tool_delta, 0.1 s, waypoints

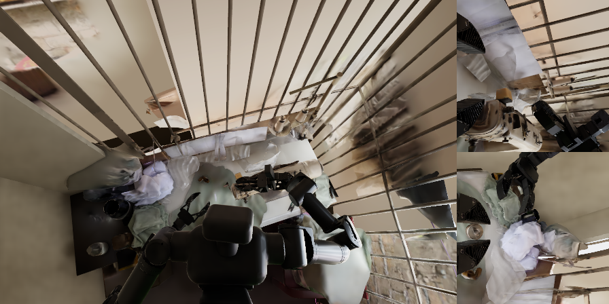R 67 1125 242, -93 36 1, 12 29 95, 21. L -113 1166 176, 65 15 74, 72 18 -67, 61. Camera 1454, 1 94 35, 100 -1 0

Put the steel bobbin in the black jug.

R507483524487520529487 L533525507486515511486
